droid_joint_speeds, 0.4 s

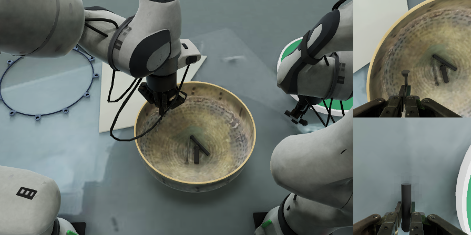R joints -23 4 4 -162 -4 165 -59, 347 -416 35, 0 0 -100, 70 -71 0, 16. L joints -12 -8 -33 -146 -10 135 -15, 305 6 163, -5 0 -100, -38 -92 2, 4. Camera -225 -5 887, 57 -3 -82, -5 -100 0

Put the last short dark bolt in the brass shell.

[0.11, -0.56, 0.01, -0.04, 0.10, -0.51, 0.03, 1.00, -0.03, 0.32, -0.01, 0.04, 0.28, 0.26, -0.27, 1.00]
